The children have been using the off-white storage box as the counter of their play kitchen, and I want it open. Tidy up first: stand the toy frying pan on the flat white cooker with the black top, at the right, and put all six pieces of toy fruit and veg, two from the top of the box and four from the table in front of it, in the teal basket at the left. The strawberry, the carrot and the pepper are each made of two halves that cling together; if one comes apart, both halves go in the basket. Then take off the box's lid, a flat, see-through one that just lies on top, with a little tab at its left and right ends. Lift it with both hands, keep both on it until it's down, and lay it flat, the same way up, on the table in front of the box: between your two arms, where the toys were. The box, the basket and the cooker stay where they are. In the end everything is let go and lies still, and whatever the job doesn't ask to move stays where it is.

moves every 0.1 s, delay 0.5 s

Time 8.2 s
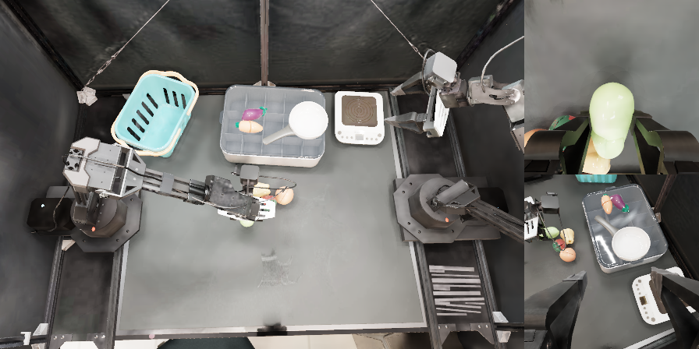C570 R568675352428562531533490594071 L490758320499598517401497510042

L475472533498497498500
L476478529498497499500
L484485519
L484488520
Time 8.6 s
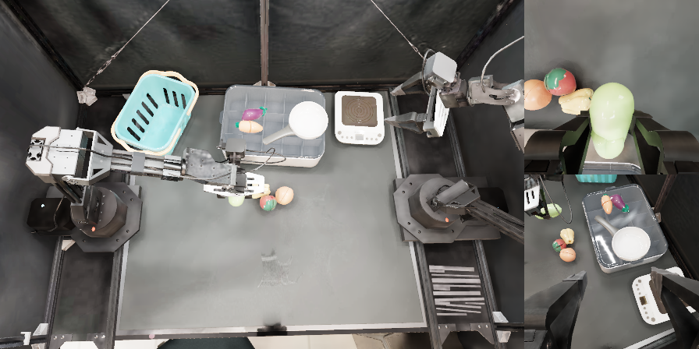C570 R568675352428562531533490594071 L483740330499599515400498507042

L481489524499499499500
L477487531498497499500
L483490523499497499500
L483493522499498499500
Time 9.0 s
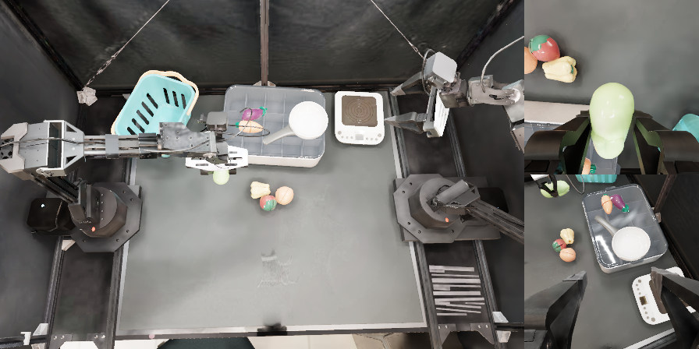C570 R568675352428562531533490594071 L473731342499599512400499503042

L481493524499499499500
L476493531499497499500
L483495523499497499500
L483495522
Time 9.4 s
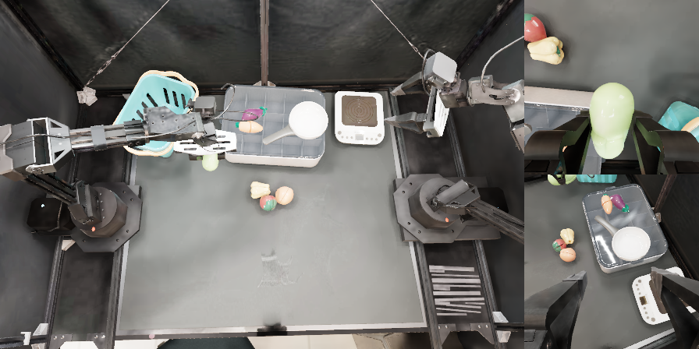C570 R568675352428562531533490594071 L466728350499599511400499500042

L481495524499499499500
L476495532498497500500
L483496524499497500500
L484495523499498499500
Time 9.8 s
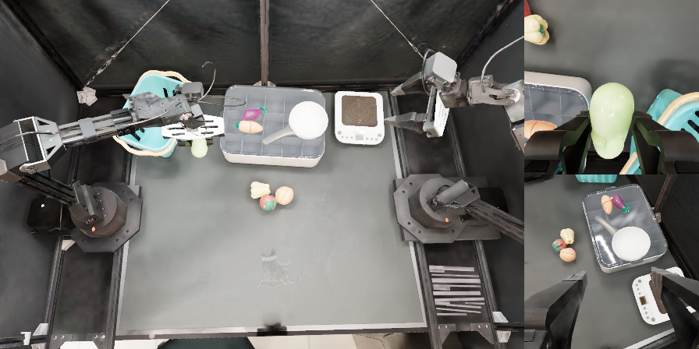C570 R568675352428562531533490594071 L458726359499600509400499498042

L483493526500499499500
L478492534500497498500
L485492525500497498500
L486492525500497498500
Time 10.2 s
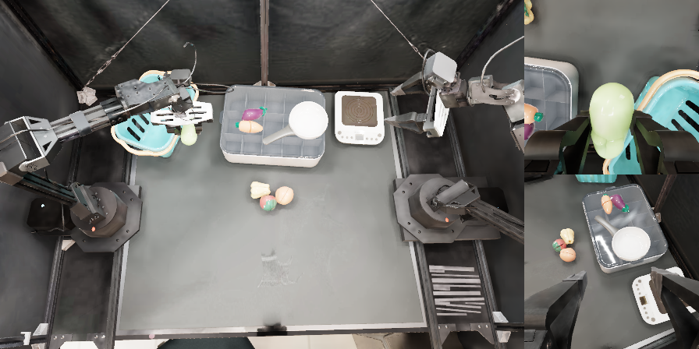C570 R568675352428562531533490594071 L451726367498600507400498496042

L484492528
L479492534500498499500
L486494526
L486499526499497499500
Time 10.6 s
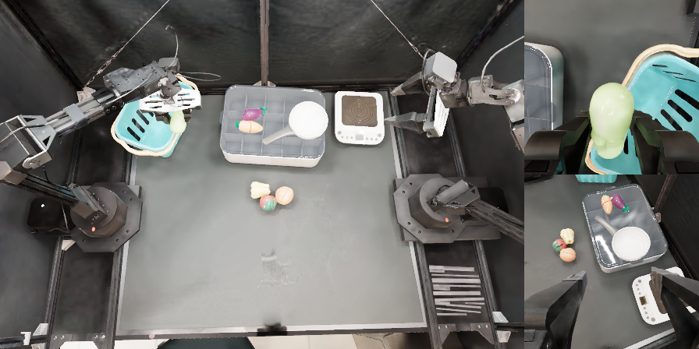C570 R568675352428562531533490594071 L443726376497600505400498494042

L485501529
L479502535499497499500
L485501526
L491512519
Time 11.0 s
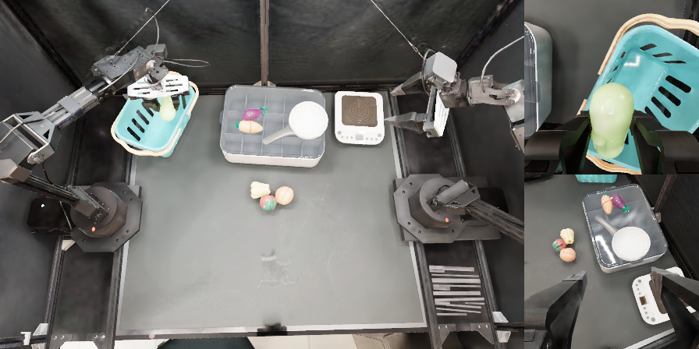C570 R568675352428562531533490594071 L435724384498600504400498492042

L494524517
L492533517
L493538512
L498540506
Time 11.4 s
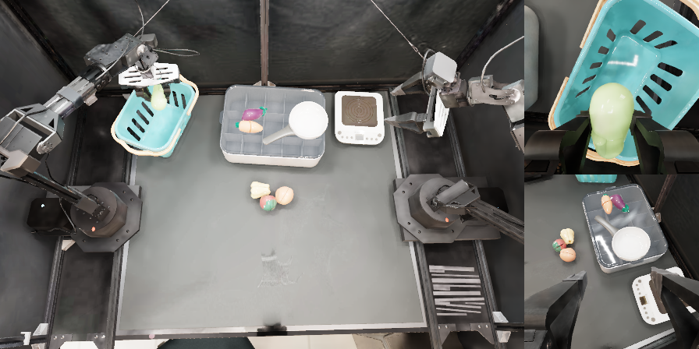C570 R568675352428562531533490594071 L428725393498600502401498490042

L501540502
L501529501
L501524501
L500522502
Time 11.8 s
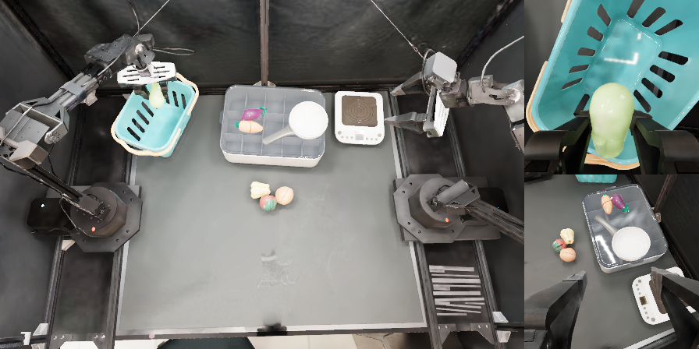C570 R568675352428562531533490594071 L425733398498600502401499490042

L501521501
L500518501
L500515501
L501512501
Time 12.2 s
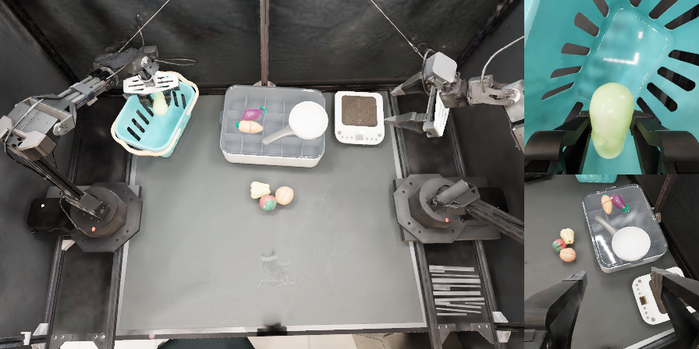C570 R568675352428562531533490594071 L425745399498600502401499489042

L501510501
L500509501
L500509501
L500510501
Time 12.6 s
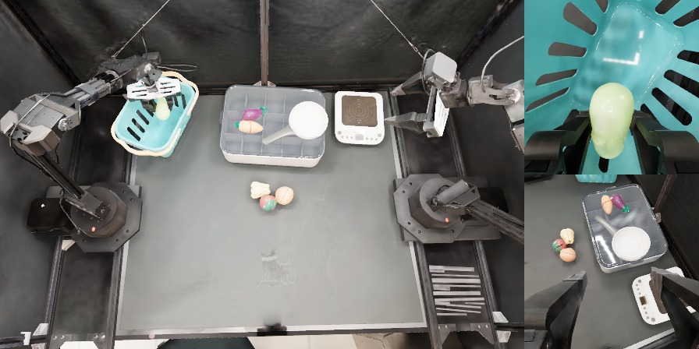C570 R568675352428562531533490594071 L425752399499600502401499490042

L500507502
L501504501
hold
hold
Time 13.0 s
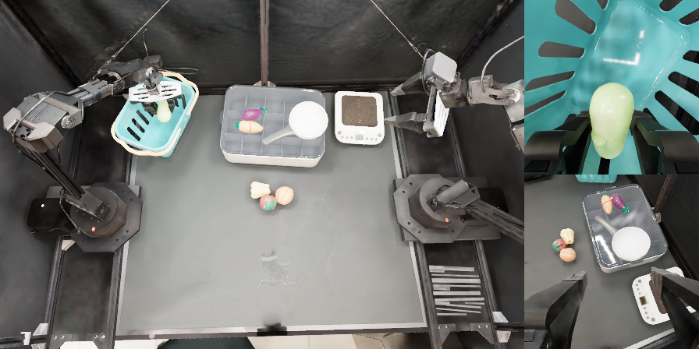C570 R568675352428562531533490594071 L425755399499600502401499490042

hold
hold
hold
hold
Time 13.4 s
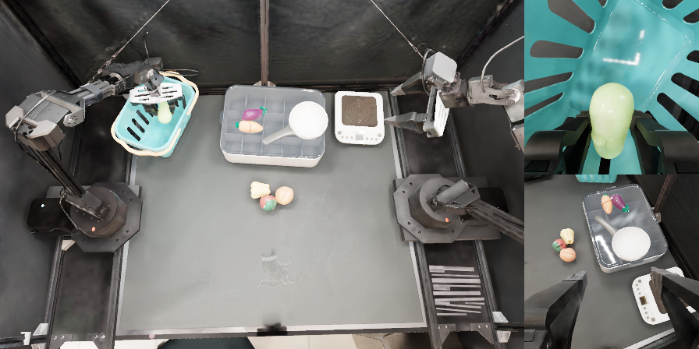C570 R568675352428562531533490594071 L425757399499600502401499490042

hold
hold
L500500501500499500514
L500499500500499500512
L500500500500500500507
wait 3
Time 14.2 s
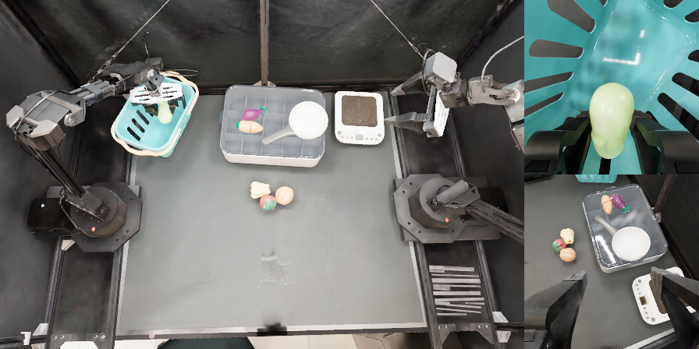C570 R568675352428562531533490594071 L425757399499600502401499490044

L500484501
L500469500
L501449502
L502436504
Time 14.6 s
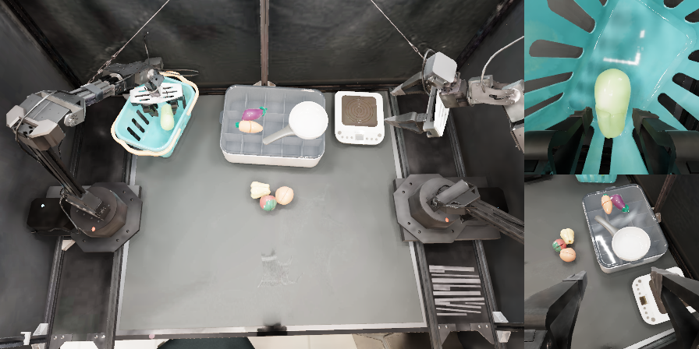C570 R568675352428562531533490594071 L425757399499600502401499489053

L502429504503503499500
L503427503503507499500
L513443494503512498500
L523460485504514498500
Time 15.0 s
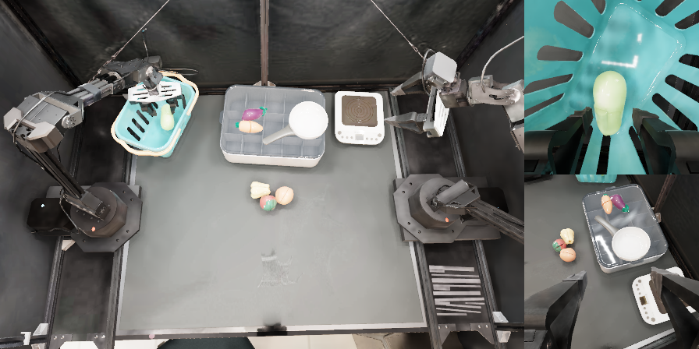C570 R568675352428562531533490594071 L424753398498600500401498489053

L527473482504514498500
L530484480504513498505
L532493478504512498505
L534498475504512498500
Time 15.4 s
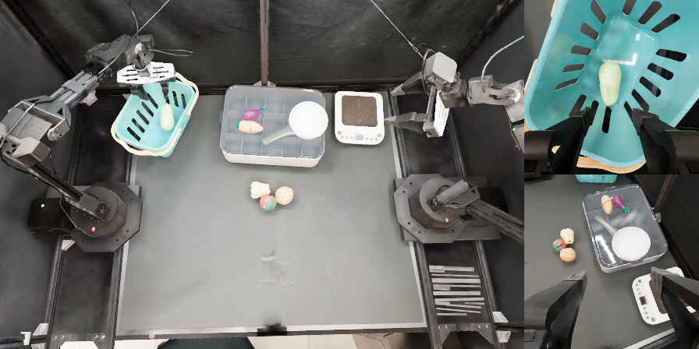C570 R568675352428562531533490594071 L424731399498600501400498493053

L524500481502509499500
L523501481502508499500
L526503479502509499500
L532505473503511499500
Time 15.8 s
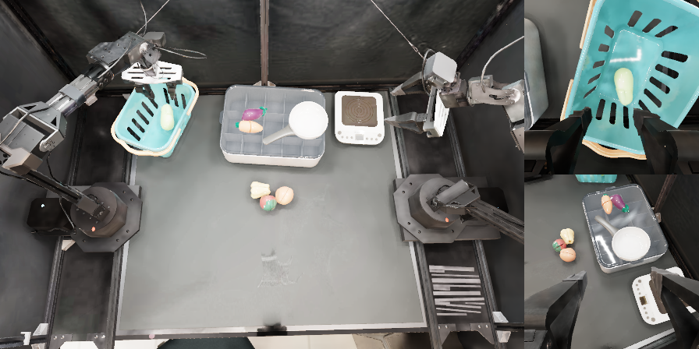C570 R568675352428562531533490594071 L434724392500600504400500508057

L524503479502508499500
L524504480502508499500
L526505479502508499500
L532507474502511499500
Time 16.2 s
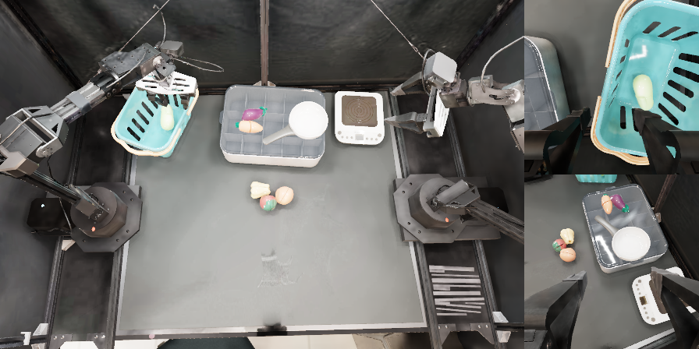C570 R568675352428562531533490594071 L444725385501600506402500519058

L524506479502509500500
L523506481502508500505
L526507478501508500505
L532509474501510500500
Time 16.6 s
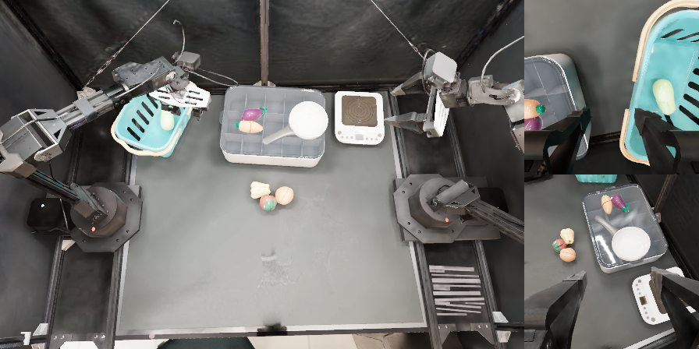C570 R568675352428562531533490594071 L453726378503600508404501529058

L526504480502508499500
L527503482502508498500
L530503480502509498500
L535505476502511498500
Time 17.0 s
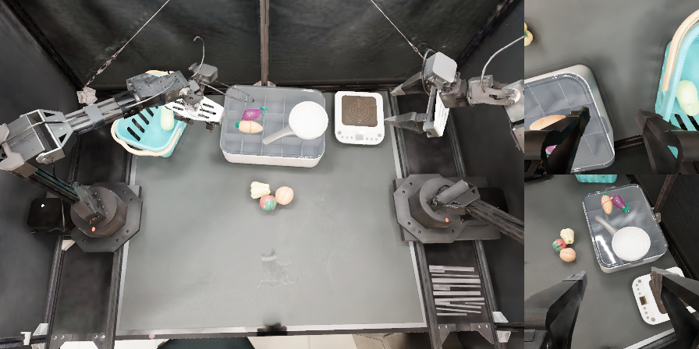C570 R568675352428562531533490594071 L463728370505599509408501539061

L527502480502508498500
L528503481502508498500
L530505479503509498500
L535506475503511498500
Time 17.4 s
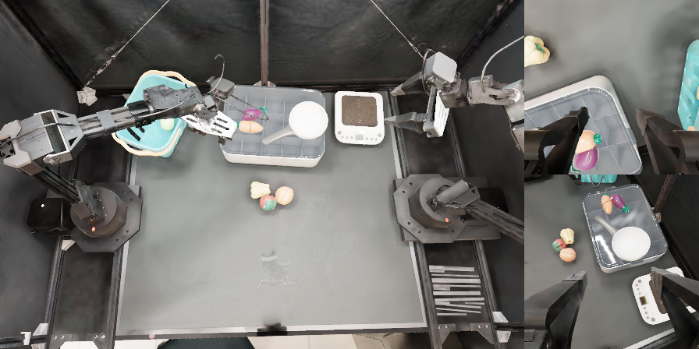C570 R568675352428562531533490594071 L471731363505599509412500548063

L527503480502508498500
L527504481502508498505
L530506480502508498505
L535507475502510498500
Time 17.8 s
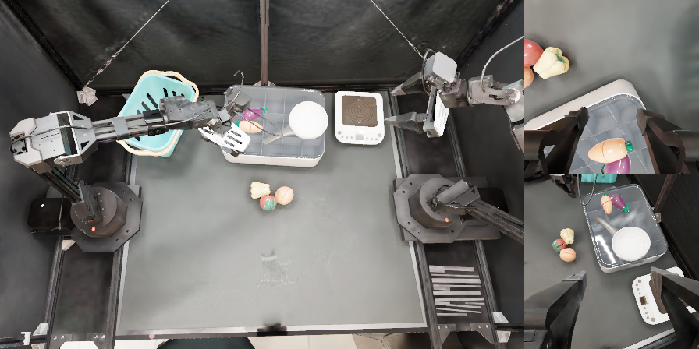C570 R568675352428562531533490594071 L481733356507599510417500556063

L526504479502508498500
L526504480502508498500
L530506479502509497500
L533508476502511497500
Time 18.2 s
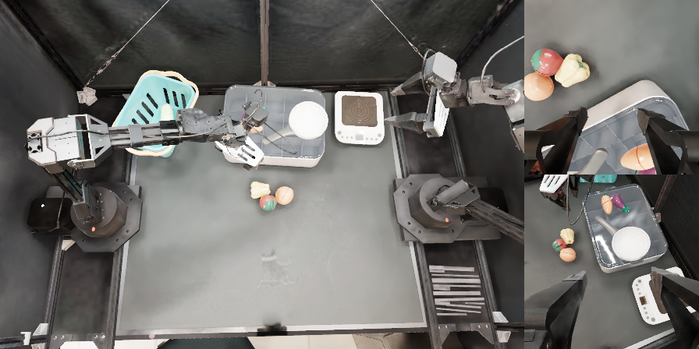C570 R568675352428562531533490594071 L490737348508599511423500564066

L527505479502509498500
L523503482502508498500
L521502485502507497500
L519502486501507497500
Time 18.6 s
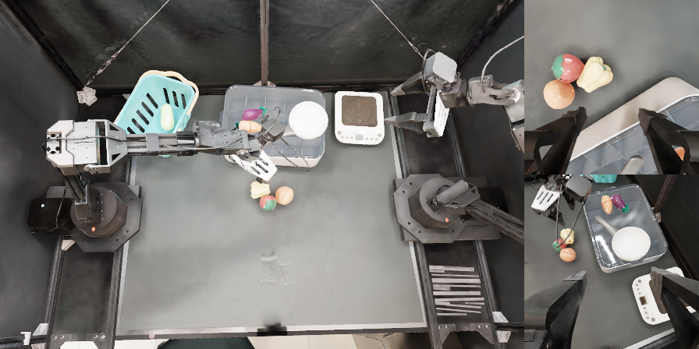C570 R568675352428562531533490594071 L499740341510599511429499571067

L517501487501506498500
L516499489501505498500
L514498490501504498500
L511497491501504498500
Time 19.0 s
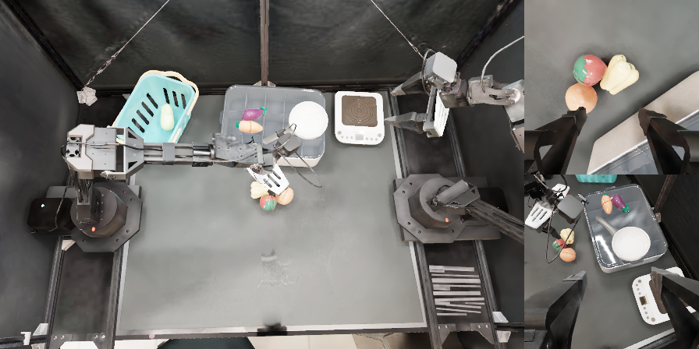C570 R568675352428562531533490594071 L507744335511599512436498577067

L511497492501504498500
L511497491501504498500
L511497491501504498500
L509495493501503498500
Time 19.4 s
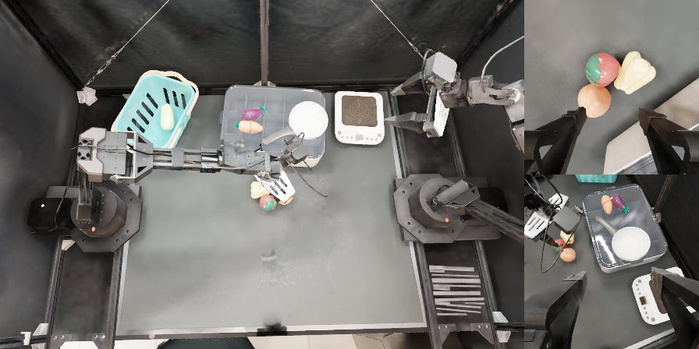C570 R568675352428562531533490594071 L512746331512599512440498580067

L506495495501502498500
L505493496501502498500
L505493496
L505494497
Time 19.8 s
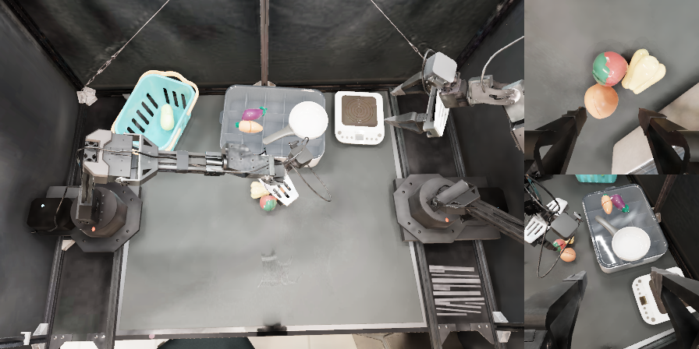C570 R568675352428562531533490594071 L514748330513598512442498581067

L505493497
L504495497
L502496497
L502497499
L501497500
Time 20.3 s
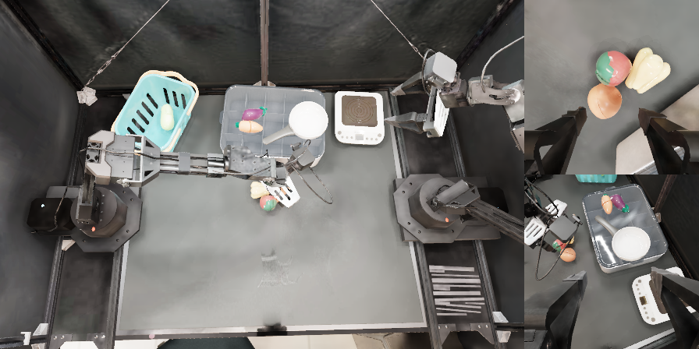C570 R568675352428562531533490594071 L515748329513598512443497582067

L501498501
L500498501
hold
L500498501
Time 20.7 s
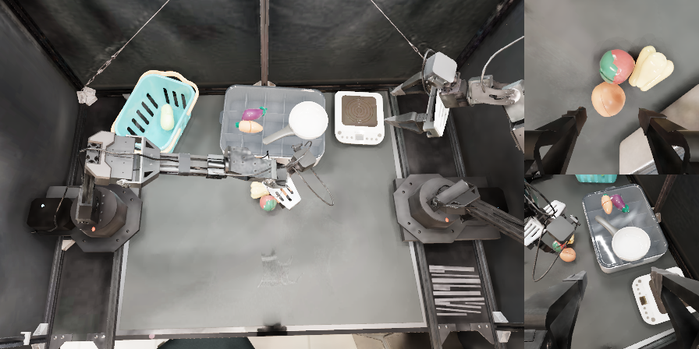C570 R568675352428562531533490594071 L516747328514598512444498583067

hold
hold
L501498500
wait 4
L503512501
L506525502
L507535502
L505542503
L503539502499499503500
L502535503
L501528503
L500524503
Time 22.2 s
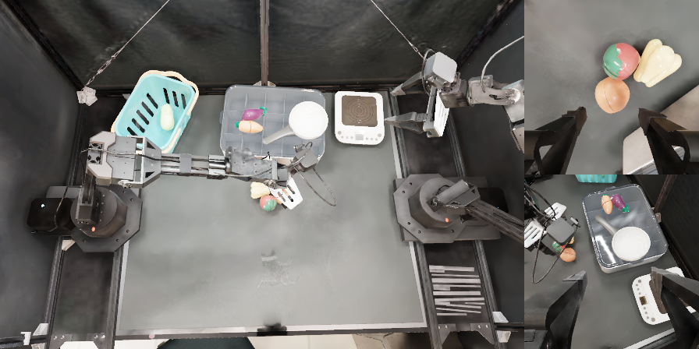C570 R568675352428562531533490594071 L519749328517598513445499583067

L499517503
L498513502
L498510502
L498510502
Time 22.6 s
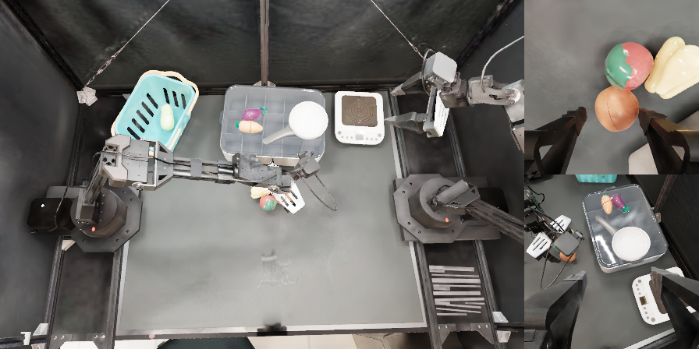C570 R568675352428562531533490594071 L521758328517598512445499584067

L498507502499499501495
L499504501500500501495
L499502500500500500492
L499502500500500501492
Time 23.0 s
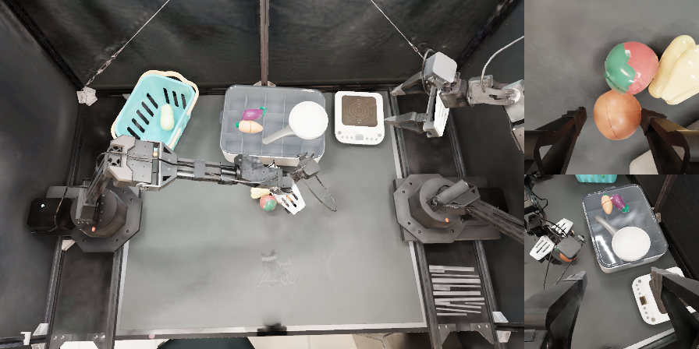C570 R568675352428562531533490594071 L521761328516598512445499584067

L499501500500500500492
L499500500500500500492
L499500500500500500492
L499500500500500500492
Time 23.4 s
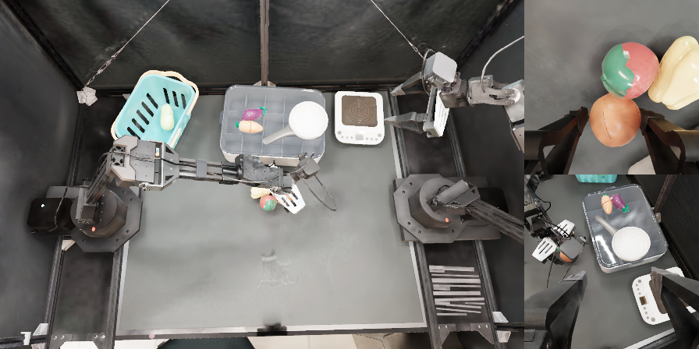C570 R568675352428562531533490594071 L521763329515598512444499583062

L499500500500500500492
L499500500500500500492
L499500500500500500492
L499500500500500500495
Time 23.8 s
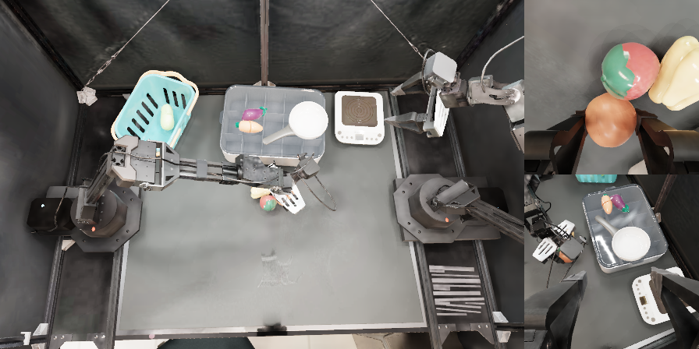C570 R568675352428562531533490594071 L521764329515598512445499583050

L499500500500500500506
L497490501
L496479503
L488462510499498501500
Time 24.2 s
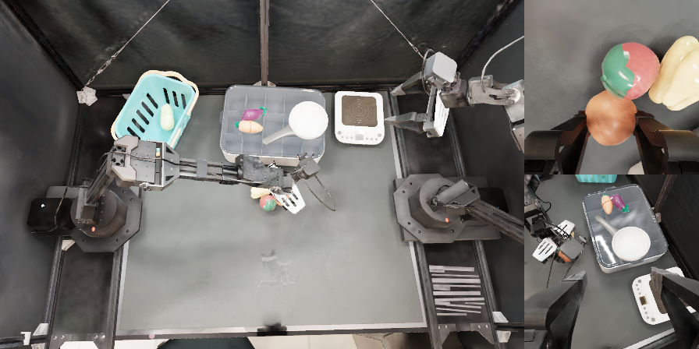C570 R568675352428562531533490594071 L521764329515598512445499583046

L481450518499497501500
L476442525498495500500
L473441527498495500500
L467445529498496500500
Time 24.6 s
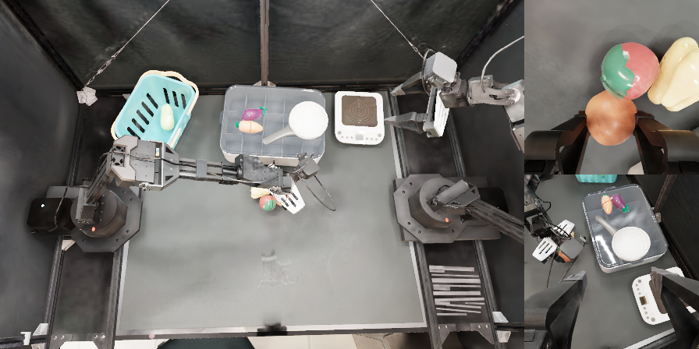C570 R568675352428562531533490594071 L520763329515598512444498583045

L463451532498496501500
L464463531498496501500
L467474528499496501500
L470480525499497501500
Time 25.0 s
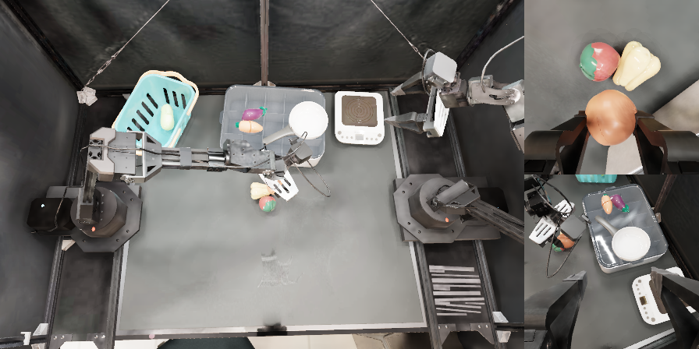C570 R568675352428562531533490594071 L513748335512599511441498581045

L480485516
L479488517499498500500
L475490520499498501500
L471489525498497501500
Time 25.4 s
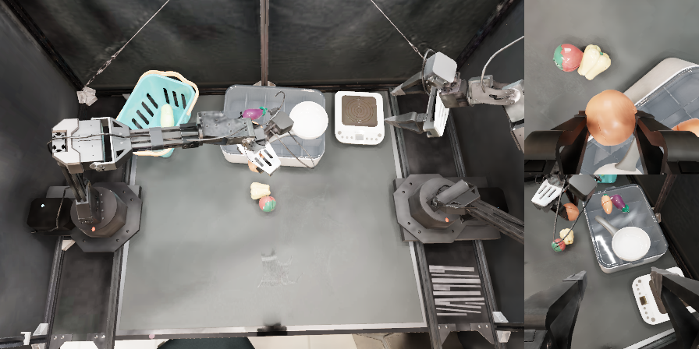C570 R568675352428562531533490594071 L500733346510599510437499578045

L478492520499497501500
L477494520499497500500
L475495520499498501500
L471494525
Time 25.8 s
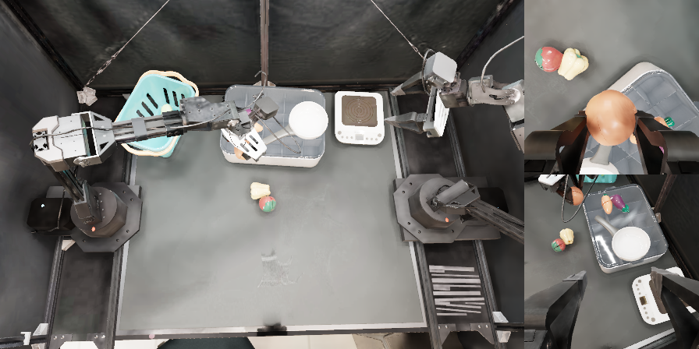C570 R568675352428562531533490594071 L491729353509599509435499576046

L477495520499498501500
L477496520498497500500
L474496521498498501500
L470496525498497501500
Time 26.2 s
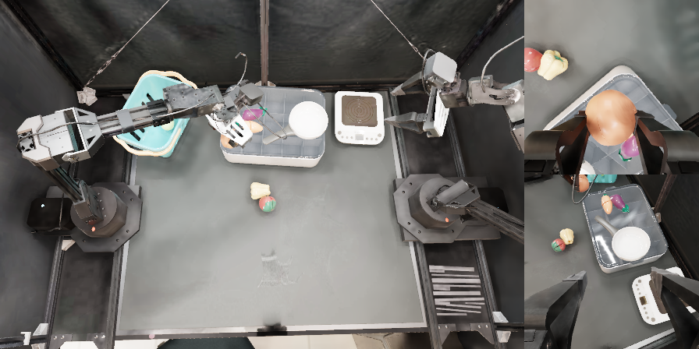C570 R568675352428562531533490594071 L482727361507599508432499574046

L478497519
L478497519
L475497521499498501500
L470496526499497501500
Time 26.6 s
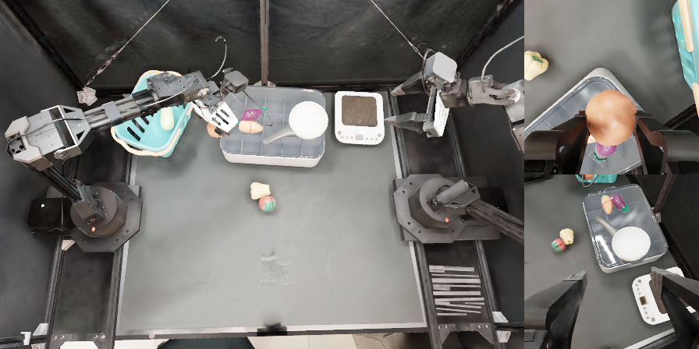C570 R568675352428562531533490594071 L473726368506600507431499572046

L477497520499497501500
L478497519499498501500
L476496521498498501500
L471496525498497501500
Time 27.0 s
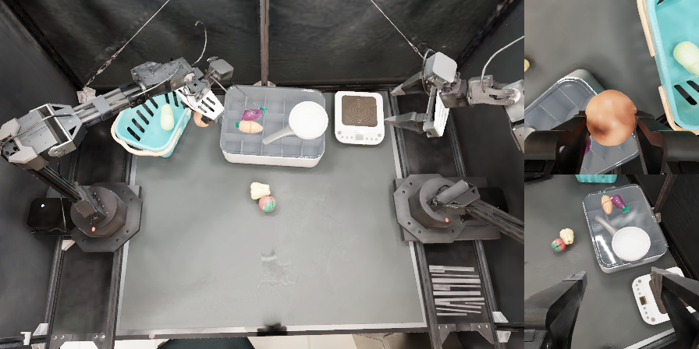C570 R568675352428562531533490594071 L463725376504600506429499570046

L478495521
L480496522500498500500
L478497524500498500500
L473498529499497500500
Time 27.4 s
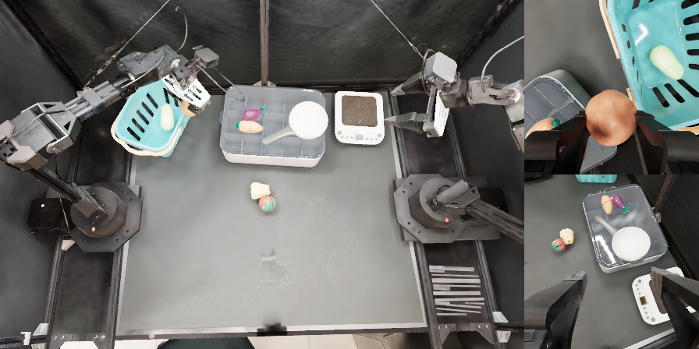C570 R568675352428562531533490594071 L454724383503600506427498568046

L479499523499497500500
L485513519
L488525517499499500500
L485534518
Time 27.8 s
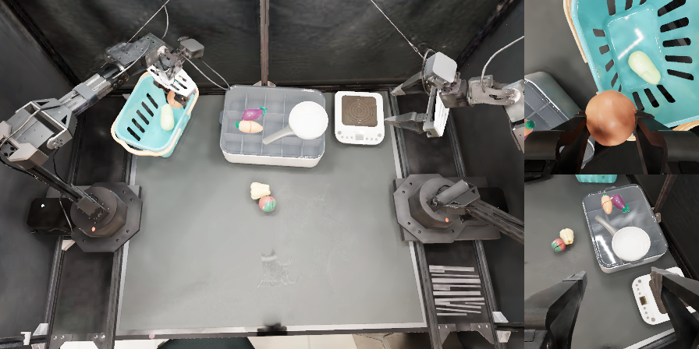C570 R568675352428562531533490594071 L444724390501600504425498566046

L488526512
L494529506
L500537501
L501543500
